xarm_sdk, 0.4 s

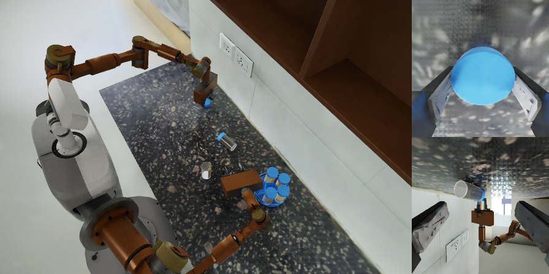R 475 -125 66, 25 89 -39, -96 27 0, 63. L 584 285 34, 1 1 -100, -89 -45 -1, 46. Camera 73 -543 1185, 29 46 -84, 85 -52 0
right.set_servo_cartesian([475.1, -125.3, 66.3, -179.8, 67.2, -105.4])
right.set_gripper_position(633)
left.set_servo_cartesian([584.4, 284.9, 33.8, -179.4, 0.2, -63.5])
left.set_gripper_position(470)

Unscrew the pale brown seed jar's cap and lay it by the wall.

right.set_gripper_position(630)
left.set_servo_cartesian([586.1, 284.8, 12.6, -179.3, -0.4, -63.6])
left.set_gripper_position(4)
